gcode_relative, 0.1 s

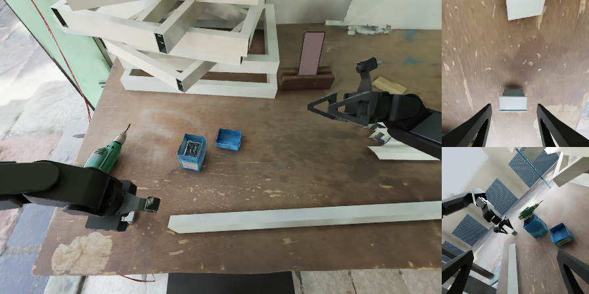R 523 -203 210, 1 100 -1, 70 -1 -71, 99. L 323 263 65, -1 0 -100, -100 5 1, 53. Base. Camera 217 25 560, 51 1 -86, 0 -100 -2

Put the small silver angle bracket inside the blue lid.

T1 G91 G1 X0.0 Y0.0 Z0.0 A0.0 B0.0 C0.0 S99.6
T2 G91 G1 X-0.9 Y1.8 Z-5.1 A0.1 B0.1 C0.2 S54.1
